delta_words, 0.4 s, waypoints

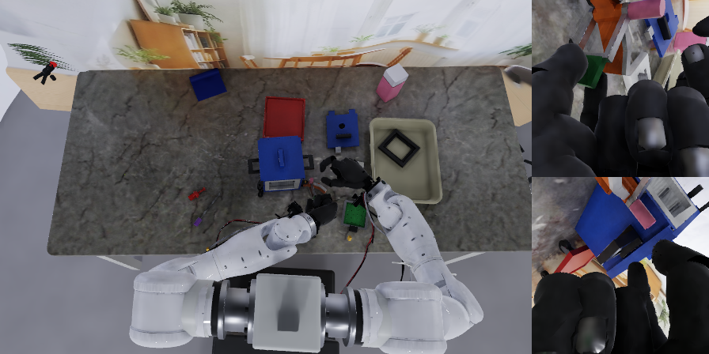R 170 1157 425, -98 21 -8, 8 2 -100, 16, tips -5 -131 208, 1 -148 195, -25 -123 111, 3 -113 108, 6 -116 93. L 157 1236 359, -17 85 49, 96 3 29, 12, tips 23 144 192, 30 159 181, -4 137 98, 19 125 96, 23 129 78. Camera 1277, 0 94 34, 100 0 0

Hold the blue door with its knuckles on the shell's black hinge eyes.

R right 28 down 17 away 54 tipaway 1 cw 2 tipright 18 open 10t497503502i499496503 L right 1 up 46 tipaway 0 open 3t501500500i500499499m500500500
